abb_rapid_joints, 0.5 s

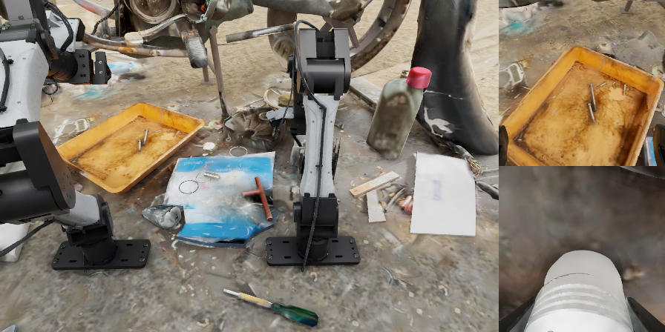R joints -3 120 89 -62 5 -82, 378 -259 34, -6 -8 -100, 98 -19 -4, 55. L joints 17 53 66 -49 15 10, 278 272 304, 82 -2 -57, -1 -100 1, 98. Camera -448 -93 636, 76 0 -65, -1 -100 -1
T_ROB_R: MoveAbsJ [-2.5,119.6,88.8,-62.3,4.7,-81.6], vmax, fine, tool0;
T_ROB_R: g_MoveTo 54.8;
T_ROB_L: MoveAbsJ [17.5,52.7,65.9,-49.0,15.2,10.2], vmax, fine, tool0;
T_ROB_L: g_MoveTo 98.2;

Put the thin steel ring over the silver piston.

T_ROB_R: MoveAbsJ [-3.3,117.9,86.7,-59.0,0.6,-84.0], vmax, fine, tool0;
T_ROB_R: g_MoveTo 50.0;
